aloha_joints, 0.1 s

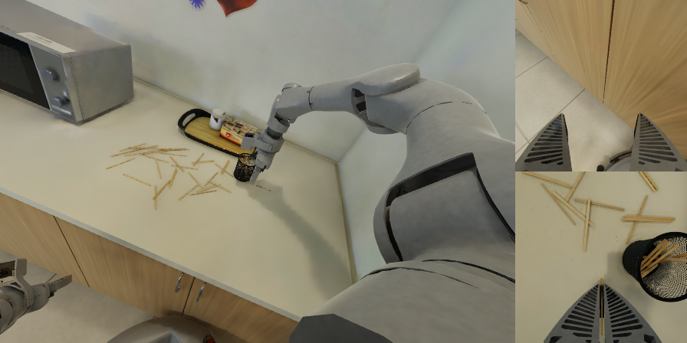R joints 58 -51 -144 -71 57 -37 47, 534 -453 67, 0 1 -100, 78 -62 0, 3. L joints 67 1 0 -102 -1 54 -1, 455 224 -176, 53 -2 -85, -2 -100 1, 119. Base. Head -33 45. Camera 60 -10 640, 57 -54 -62, -45 -84 32
[1.166, 0.018, 0.006, -1.788, -0.013, 0.936, -0.020, 0.99, 1.014, -0.884, -2.521, -1.247, 0.989, -0.641, 0.828, 0.03, 0.000, 0.000, 0.000, -0.583, 0.792]

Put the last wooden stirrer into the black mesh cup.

[1.166, 0.018, 0.006, -1.788, -0.013, 0.936, -0.020, 0.99, 1.058, -0.910, -2.505, -1.245, 1.025, -0.687, 0.834, 0.01, 0.000, 0.000, 0.000, -0.583, 0.791]
